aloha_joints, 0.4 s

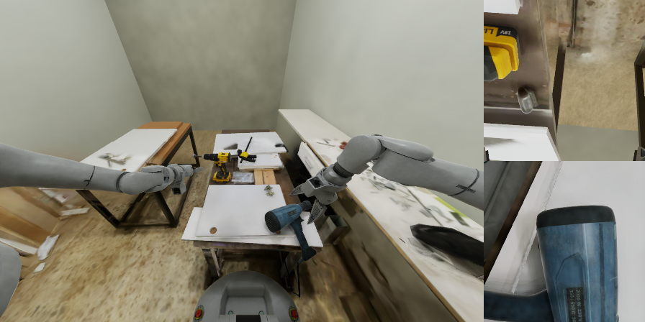R joints -38 -81 -15 -135 1 -25 77, 402 -225 201, 13 24 -96, 92 34 21, 119. L joints -59 67 153 -114 73 21 -30, 665 314 193, 83 -4 -56, -1 100 -9, 98. Base. Camera 50 25 704, 81 0 -59, 0 -100 0
[-1.037, 1.168, 2.678, -1.983, 1.278, 0.364, -0.525, 0.82, -0.663, -1.415, -0.268, -2.359, 0.011, -0.431, 1.352, 0.99, 0.000, 0.000, 0.000]

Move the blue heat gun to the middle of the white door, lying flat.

[-1.156, 1.359, 2.742, -2.089, 1.352, 0.302, -0.546, 0.83, -0.663, -1.415, -0.268, -2.359, 0.011, -0.431, 1.352, 0.99, 0.000, 0.000, 0.000]
